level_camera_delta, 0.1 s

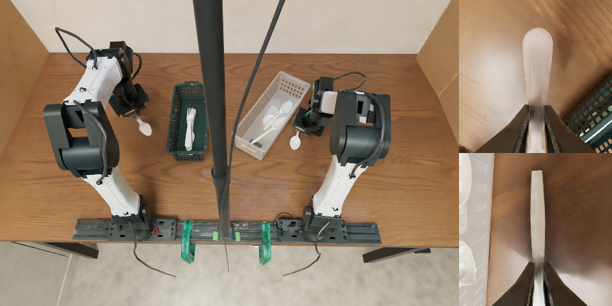R 246 822 540, -16 95 26, 89 26 -37, 9. L -307 698 521, -10 99 11, 81 2 59, 15. Camera 838, -1 88 48, 100 1 0

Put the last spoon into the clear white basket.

R501504497498501499491 L526470509509510500485
